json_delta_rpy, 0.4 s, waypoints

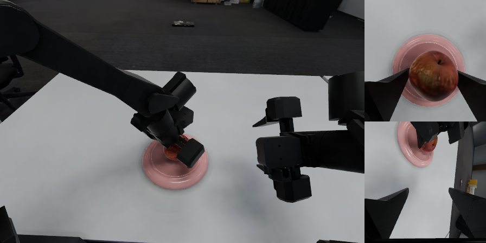R 234 -197 153, 62 35 -70, 72 11 69, 85. L 296 -3 53, 26 -23 -94, -65 -76 0, 86. Camera -28 -27 460, 73 2 -68, 4 -100 1

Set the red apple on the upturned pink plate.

{"right": {"position": {"x": 0.1, "y": 0.0, "z": 0.2}, "grip": 1.00}, "left": {"position": {"x": -5.6, "y": 5.0, "z": 19.9}, "rotation": {"roll": -0.1, "pitch": -0.1, "yaw": 0.0}, "grip": 1.00}}
